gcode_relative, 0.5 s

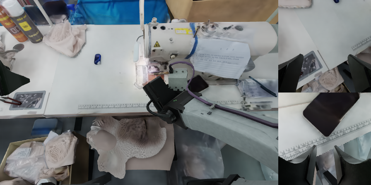R 312 -169 44, 60 -49 -63, -30 -87 40, 34. L 356 383 204, 71 -42 -57, -50 -87 2, 87. Camera 99 16 569, 44 -3 -90, -3 -100 1

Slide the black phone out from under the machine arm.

T1 G91 G1 X3.8 Y3.4 Z-5.5 A7.8 B-5.7 C-18.6 S75.8
T2 G91 G1 X0.0 Y0.0 Z0.0 A0.0 B0.0 C0.0 S87.0
